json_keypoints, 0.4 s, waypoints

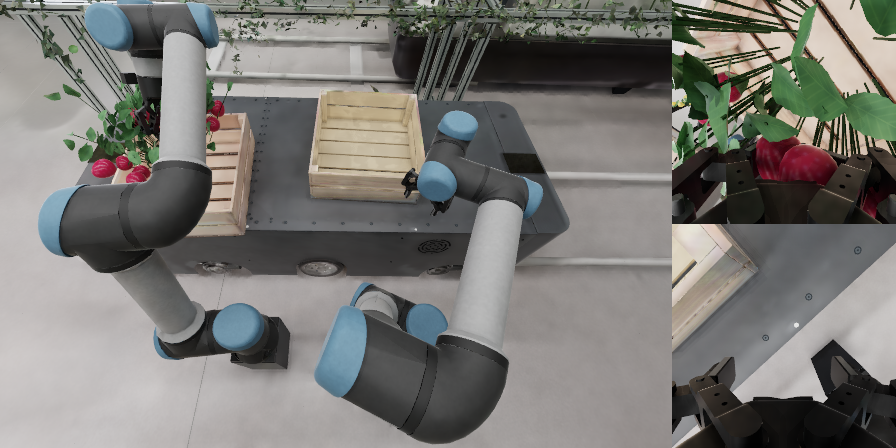R 331 -254 142, 0 1 -100, -69 -72 0, 85. L 448 457 271, -46 5 -89, 70 -59 -40, 17. Camera -151 9 832, 51 -2 -86, 0 -100 2
{"right": {"points": [331.2, -255.3, 261.8, 367.1, -216.4, 142.0, 294.4, -292.2, 141.6]}, "left": {"points": [503.4, 450.9, 377.1, 461.1, 446.2, 263.3, 435.3, 467.9, 278.0]}}

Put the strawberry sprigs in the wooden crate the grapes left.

{"right": {"points": [331.2, -255.3, 261.7, 367.1, -216.4, 141.9, 294.4, -292.2, 141.5]}, "left": {"points": [494.9, 453.4, 267.4, 447.7, 452.8, 156.6, 433.5, 464.6, 164.4]}}
